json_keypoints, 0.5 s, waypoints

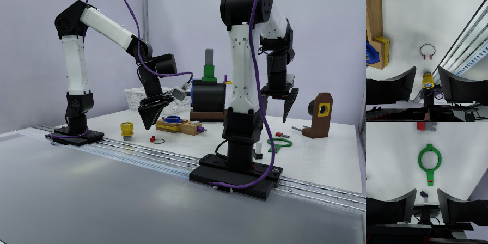R 264 -328 103, 28 -4 -96, -3 -100 3, 61. L 109 50 66, 10 -24 -97, -93 -37 0, 65. Camera -598 -497 284, 83 50 -23, 51 -86 0
{"right": {"points": [230.7, -323.2, 218.1, 265.3, -287.4, 101.6, 262.6, -368.6, 104.2]}, "left": {"points": [97.3, 79.0, 182.1, 69.8, 34.3, 66.1, 148.9, 65.8, 66.4]}}

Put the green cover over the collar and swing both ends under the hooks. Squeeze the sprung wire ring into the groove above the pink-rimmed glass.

{"right": {"points": [235.1, -338.7, 187.0, 265.7, -297.5, 71.0, 267.4, -379.5, 71.3]}, "left": {"points": [97.2, 79.5, 182.8, 69.8, 34.8, 66.9, 148.5, 66.0, 67.2]}}
